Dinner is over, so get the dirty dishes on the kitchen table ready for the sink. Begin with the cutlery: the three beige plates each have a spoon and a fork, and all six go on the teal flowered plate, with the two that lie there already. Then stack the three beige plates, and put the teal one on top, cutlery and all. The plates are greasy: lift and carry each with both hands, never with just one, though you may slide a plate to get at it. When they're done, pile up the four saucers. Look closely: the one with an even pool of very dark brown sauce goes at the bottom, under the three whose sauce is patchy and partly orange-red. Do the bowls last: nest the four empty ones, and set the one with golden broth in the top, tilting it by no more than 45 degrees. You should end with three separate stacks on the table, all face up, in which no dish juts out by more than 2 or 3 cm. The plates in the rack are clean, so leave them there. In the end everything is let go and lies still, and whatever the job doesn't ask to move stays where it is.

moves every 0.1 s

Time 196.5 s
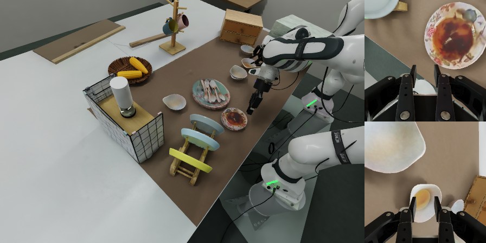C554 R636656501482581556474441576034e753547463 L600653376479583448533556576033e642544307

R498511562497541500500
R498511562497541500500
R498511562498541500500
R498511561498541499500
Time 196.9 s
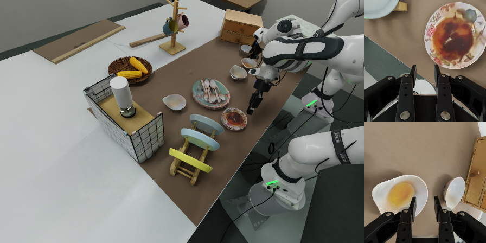C554 R639656519501582558502442582034e745549467 L600653376479583448533556576033e642544307

R497511561498541499500
R497512560498541500500
R496514559498540500500
R496517558498539500500
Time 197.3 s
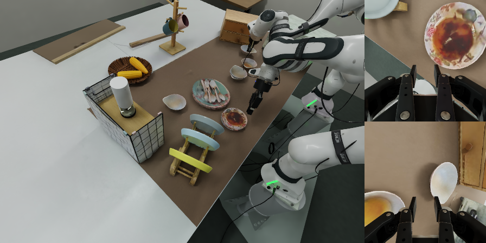C554 R642656538522583551534444576034e735555473 L600653376479583448533556576033e642544307

R495526544499530499500
R494535530499521499500
R493532512499512498500
R492523501500508498500
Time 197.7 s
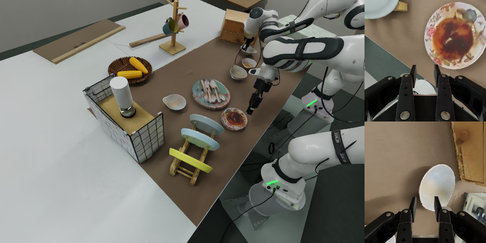C554 R644663552533583544551445566034e726563480 L600653376479583448533556576033e642544307

R492512495500505498500
R493506494500504499500
R494504493500504499500
R495505493499504499500
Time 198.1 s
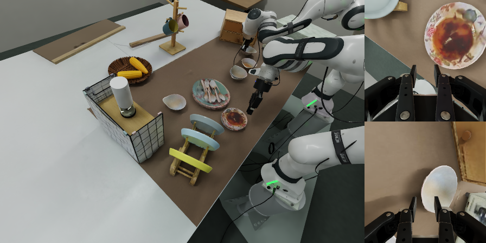C554 R643664552534584543552445565034e724564480 L600653376479583448533556576033e642544307

R495505494500503499500
R496505497
R498504500
R500502501
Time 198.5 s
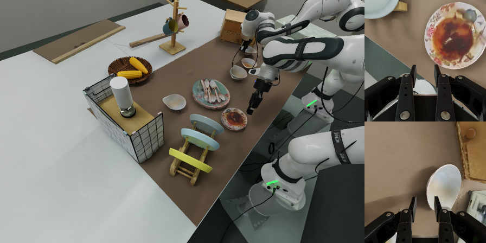C554 R642666550536583542553444564034e722566480 L600653376479583448533556576033e642544307

R501500502
R501498501
R501498500
R501498499
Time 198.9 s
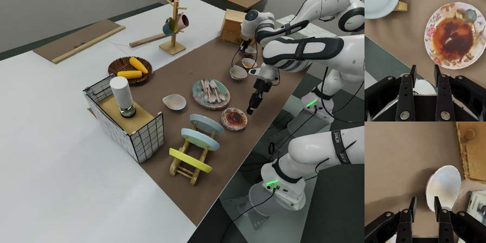C554 R642666551536583543553444564034e722566480 L600653376479583448533556576033e642544307

R502499499
R502499499
R502499499
R502499499
R502499499
R506509504
R511520510
R513524512
R511525513
R505519511
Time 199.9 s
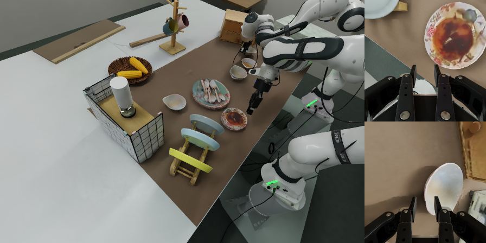C554 R645670553538583542553444564034e722566481 L600653376479583448533556576033e642544307

R501513508
R498508506500498501466
R497506505500498501466
R497506505500498501469
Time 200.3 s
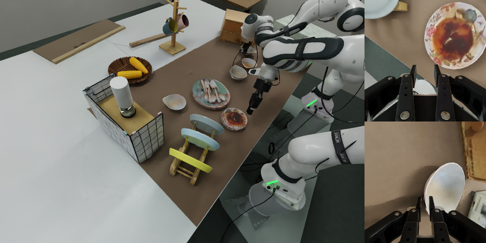C554 R646671553538583541553444564009e722567481 L600653376479583448533556576033e642544307

R497506505500498501485
R498505505
R498505504
R498490501501498500500
